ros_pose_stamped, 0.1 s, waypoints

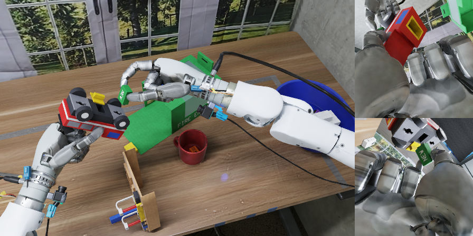R 483 42 381, -21 95 -21, -98 -21 2, 20, tips -55 -147 232, -52 -177 234, -23 -143 136, -2 -144 133, 17 -151 126. L 466 116 317, -1 -100 10, 97 -4 -25, 45, tips -80 139 220, -88 205 222, -45 148 126, -24 150 123, -4 157 116. Camera 39 67 852, 59 -17 -79, -28 -96 0
right_pose: {position: {x: 0.4828, y: 0.0418, z: 0.3808}, orientation: {x: -0.601, y: 0.493, z: 0.496, w: 0.387}}
right_gripper: {position: 0.0204}
right_thumb: {thumb_x: -0.0549, thumb_y: -0.1466, thumb_z: 0.2319}
right_index: {index_x: -0.0523, index_y: -0.1769, index_z: 0.2336}
right_middle: {middle_x: -0.0231, middle_y: -0.1425, middle_z: 0.1363}
right_ring: {ring_x: -0.0021, ring_y: -0.1440, ring_z: 0.1330}
right_little: {little_x: 0.0172, little_y: -0.1507, little_z: 0.1256}
left_pose: {position: {x: 0.4663, y: 0.1159, z: 0.3168}, orientation: {x: 0.414, y: 0.529, z: -0.589, w: 0.449}}
left_gripper: {position: 0.0454}
left_thumb: {thumb_x: -0.0797, thumb_y: 0.1387, thumb_z: 0.2202}
left_index: {index_x: -0.0877, index_y: 0.2049, index_z: 0.2218}
left_middle: {middle_x: -0.0450, middle_y: 0.1482, middle_z: 0.1258}
left_ring: {ring_x: -0.0239, ring_y: 0.1502, ring_z: 0.1233}
left_little: {little_x: -0.0044, little_y: 0.1571, little_z: 0.1160}

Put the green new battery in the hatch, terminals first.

right_pose: {position: {x: 0.4836, y: 0.0478, z: 0.3874}, orientation: {x: -0.585, y: 0.497, z: 0.507, w: 0.393}}
right_gripper: {position: 0.0000}
left_pose: {position: {x: 0.4650, y: 0.1167, z: 0.3186}, orientation: {x: 0.415, y: 0.527, z: -0.590, w: 0.450}}
left_gripper: {position: 0.0048}
left_thumb: {thumb_x: -0.0798, thumb_y: 0.1375, thumb_z: 0.2206}
left_index: {index_x: -0.0871, index_y: 0.2035, index_z: 0.2219}
left_ring: {ring_x: -0.0239, ring_y: 0.1503, ring_z: 0.1231}
